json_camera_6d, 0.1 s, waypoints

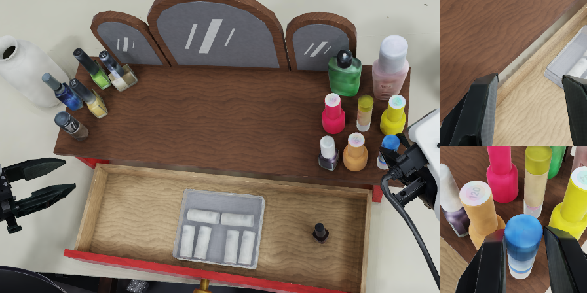R 188 2 538, -36 -45 81, 83 -56 6, 17. L -198 37 626, 87 -30 40, 48 75 -46, 34. Camera 709, -23 -35 -91
{"right": {"position": [0.188, 0.002, 0.538], "rotation": [-0.432, -0.692, -0.578, 0.825, -0.562, 0.056], "gripper": 0.017}, "left": {"position": [-0.198, 0.037, 0.626], "rotation": [0.158, -0.591, -0.791, 0.475, 0.748, -0.464], "gripper": 0.034}}

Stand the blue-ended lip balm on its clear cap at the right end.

{"right": {"position": [0.194, 0.000, 0.546], "rotation": [-0.448, -0.686, -0.573, 0.827, -0.562, 0.026], "gripper": 0.000}, "left": {"position": [-0.224, 0.034, 0.635], "rotation": [0.167, -0.591, -0.789, 0.531, 0.728, -0.433], "gripper": 0.035}}
